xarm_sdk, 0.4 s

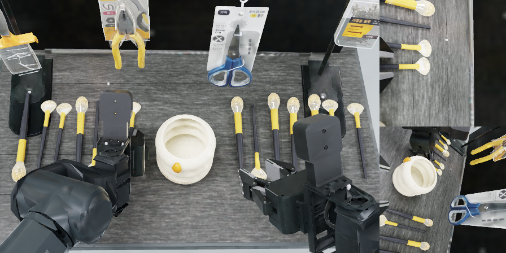R 440 -83 188, 61 42 -67, 44 -88 -15, 38. L 576 136 19, 71 0 -70, 1 -100 0, 20. Camera 153 29 875, 47 -1 -88, 3 -100 3
right.set_servo_cartesian([440.2, -83.2, 188.3, -167.2, -46.7, 17.1])
right.set_gripper_position(300)
left.set_servo_cartesian([575.6, 136.2, 19.0, 179.8, -45.3, 0.5])
left.set_gripper_position(163)

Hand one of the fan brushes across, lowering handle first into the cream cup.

right.set_servo_cartesian([440.3, -83.1, 188.3, -167.2, -46.8, 17.0])
right.set_gripper_position(293)
left.set_servo_cartesian([575.8, 135.3, 18.3, 179.8, -45.4, 0.2])
left.set_gripper_position(0)
